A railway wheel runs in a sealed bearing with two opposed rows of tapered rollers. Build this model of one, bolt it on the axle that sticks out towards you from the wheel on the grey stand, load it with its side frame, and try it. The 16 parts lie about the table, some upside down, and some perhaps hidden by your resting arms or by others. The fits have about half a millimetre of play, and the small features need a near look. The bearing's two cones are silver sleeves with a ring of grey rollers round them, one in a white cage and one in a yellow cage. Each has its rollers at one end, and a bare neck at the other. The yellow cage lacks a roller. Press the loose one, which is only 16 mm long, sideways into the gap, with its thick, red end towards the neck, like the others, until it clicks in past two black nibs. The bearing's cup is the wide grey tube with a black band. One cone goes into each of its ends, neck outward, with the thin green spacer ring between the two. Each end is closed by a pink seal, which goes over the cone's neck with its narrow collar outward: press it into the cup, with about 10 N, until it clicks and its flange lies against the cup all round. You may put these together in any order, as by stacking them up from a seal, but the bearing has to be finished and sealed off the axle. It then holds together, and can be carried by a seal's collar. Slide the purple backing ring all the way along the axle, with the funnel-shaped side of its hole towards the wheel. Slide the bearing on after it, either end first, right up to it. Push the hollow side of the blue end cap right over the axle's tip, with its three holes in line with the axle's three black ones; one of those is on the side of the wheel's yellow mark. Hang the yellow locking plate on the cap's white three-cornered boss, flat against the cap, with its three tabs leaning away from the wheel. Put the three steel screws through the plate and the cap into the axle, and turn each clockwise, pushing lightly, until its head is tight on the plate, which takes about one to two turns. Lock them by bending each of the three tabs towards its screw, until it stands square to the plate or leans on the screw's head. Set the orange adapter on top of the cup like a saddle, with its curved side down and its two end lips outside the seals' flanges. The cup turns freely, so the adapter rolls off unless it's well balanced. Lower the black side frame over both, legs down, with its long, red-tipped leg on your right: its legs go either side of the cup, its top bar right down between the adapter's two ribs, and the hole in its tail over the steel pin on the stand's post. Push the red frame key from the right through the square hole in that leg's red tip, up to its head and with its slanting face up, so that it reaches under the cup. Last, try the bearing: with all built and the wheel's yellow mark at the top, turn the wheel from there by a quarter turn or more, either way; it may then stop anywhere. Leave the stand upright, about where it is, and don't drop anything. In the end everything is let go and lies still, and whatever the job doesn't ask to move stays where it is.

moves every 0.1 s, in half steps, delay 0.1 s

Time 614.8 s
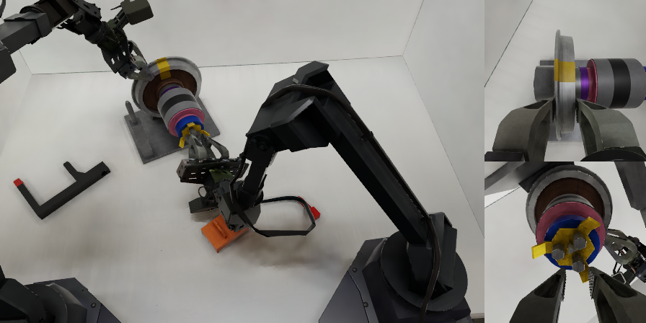C556 R475647367454501589423450461020 L447636402544587521456501590023

R498496498
R500494498
R498494498
R498494498
R498494498
R500496498
hold
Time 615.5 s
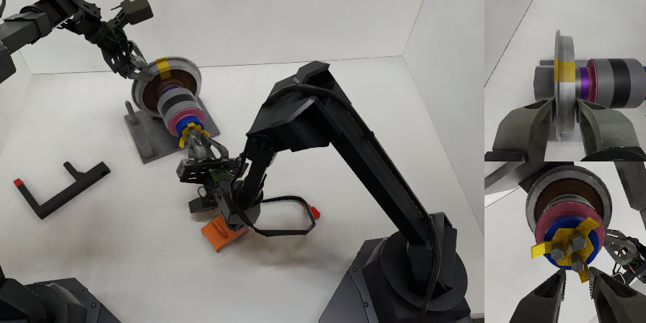C556 R474647367454501589423450461020 L447636402544587521456501590023

hold
hold
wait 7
R498500500499500506500
R500502500496500512500
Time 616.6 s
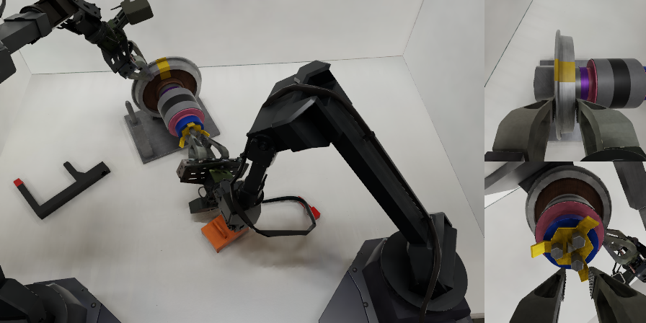C556 R475647367454501589423449461020 L447636402544587521456501590023

R496506501494498515500
R493508505494498515500
R494508511495500509500
R492510515
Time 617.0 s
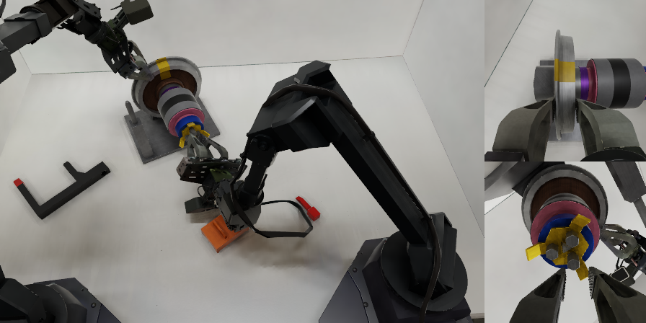C556 R474646366453500588429441462020 L447636402544587521456501590023

R493512517
R495512517
R499512518
R500512516
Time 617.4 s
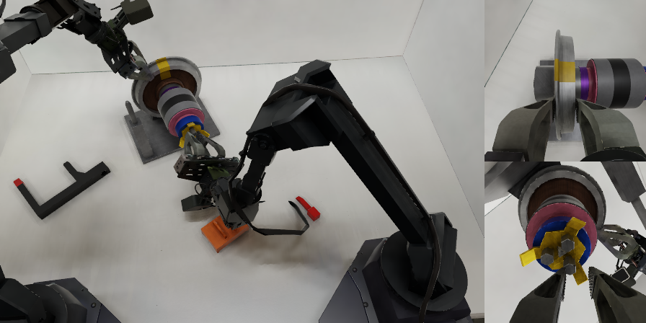C556 R473646367452499588430440462019 L447636402544587521456501590023

R502514512
R502512512
R500512512
R500512512
R500512512
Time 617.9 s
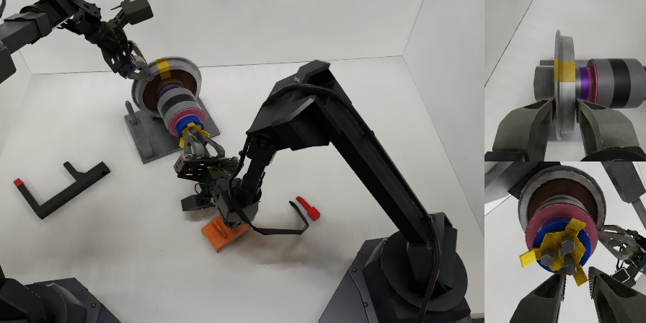C556 R473646368452499588430440462019 L447636402544587521456501590023

R502510512
R500510512
R500510512
R502510512
R500512512
R502510512
R500510512
R502510512
R502512512
R500510512
R500510512
R500512512
R500510512
R505510507
R506510501
R508510499
R511512494
R512510488
R512512488
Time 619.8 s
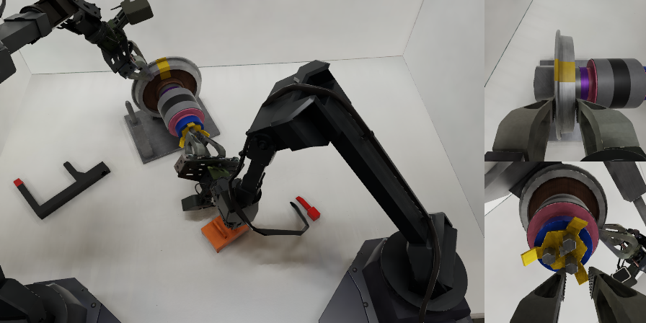C556 R473646368453499588430440462019 L447636402544587521456501590023

R506512489
R503510492
R503510492
R505510495
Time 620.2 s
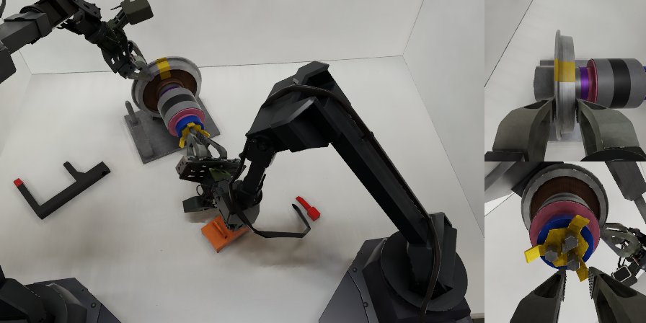C556 R474646367454499589430440463019 L447636402544587521456501590023

R503510494
R503510496
R502506498
R502504498
hold
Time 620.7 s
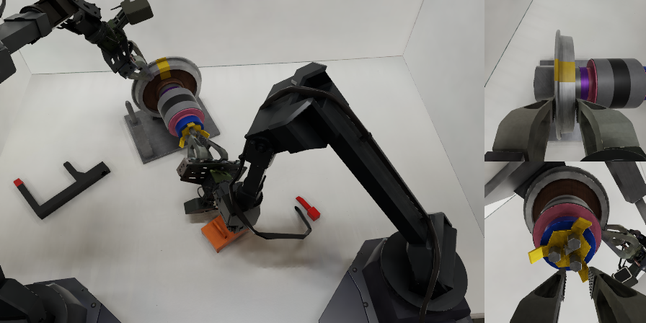C556 R474647366454500589429440463019 L447636402544587521456501590023

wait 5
R498500502503500496500
R497500506503500492500
R495502509503500492500
R494500515
R491498521
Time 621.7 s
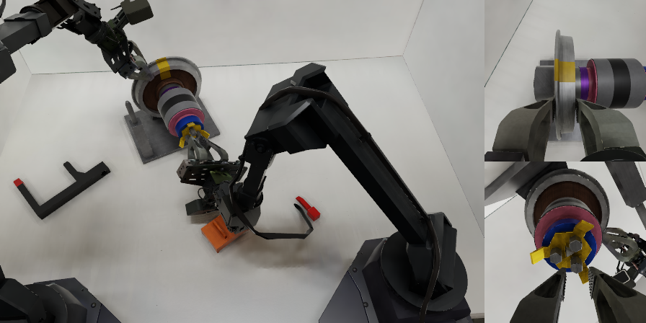C556 R474648366453501588428443462019 L447636402544587521456501590023

R493496521
R493496521
R496496516
R498494514
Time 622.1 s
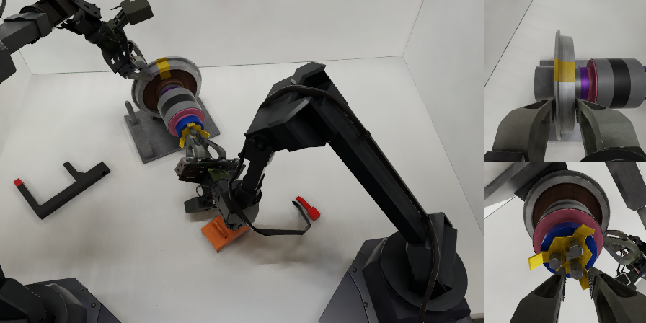C556 R473648368453501588427443462019 L447636402544587521456501590023

R498496512
R497496510
R498496510
R498496510
R500498510
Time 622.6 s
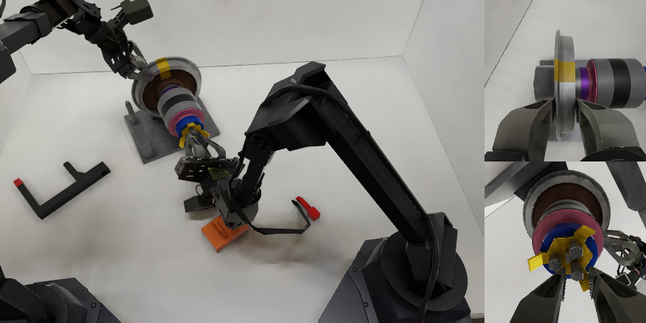C556 R473648368453501588427443462019 L447636402544587521456501590023

R497496506
hold
hold
hold
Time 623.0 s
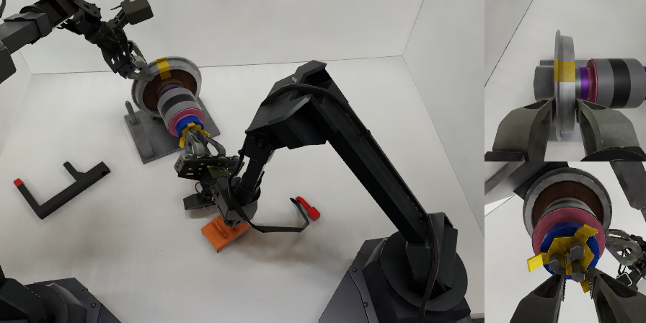C556 R473648369453500588427443462019 L447636402544587521456501590023

R500498500500500500481
R500498500500500500481
R500498500500500500490
R500498500500500500490
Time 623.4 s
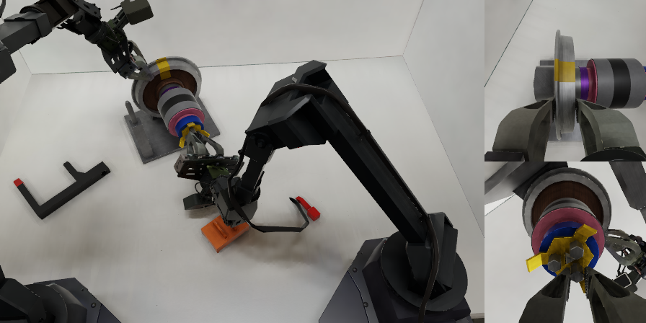C556 R473648369453500588427443462011 L447636402544587521456501590023

R500500500500500500490
R500500502
R497500504
R499500504480500539490
R499500504460498579490
R500500502448498601490
R500500502446496605490
R502500502446496605490
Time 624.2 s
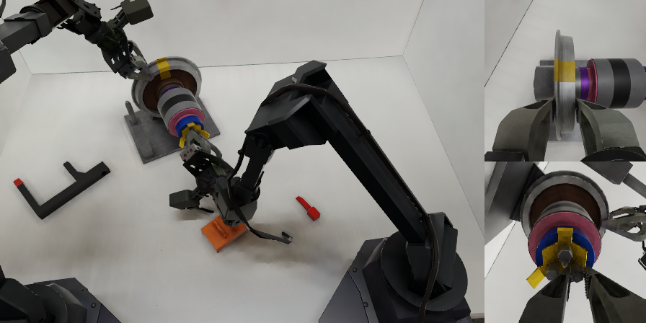C556 R473648369453500588464409480011 L447636402544587521456501590023

R500500502444496605490
R500500502443498607490
R500500502444496605490
R502502502444498605490
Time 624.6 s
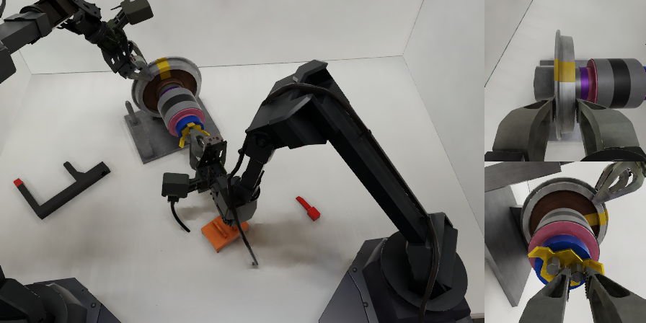C556 R473648370453499588530406515011 L447636402544587521456501590023

R502502502443496607490
R502502502444496605490
R502502500444496605490
R500502502464496565490
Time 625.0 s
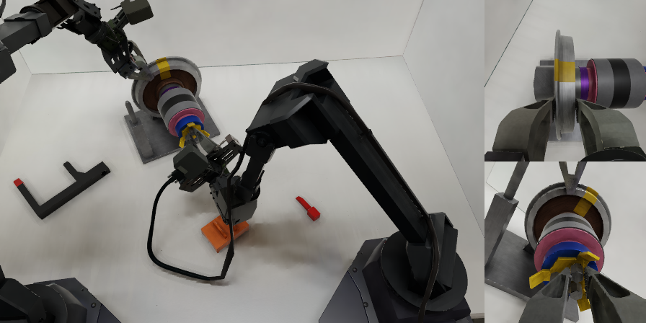C556 R473648370454498589584466543011 L447636402544587521456501590023

R499502504484498526490
R500502502475498545490
R500502502457496581490
R500502502446496601490
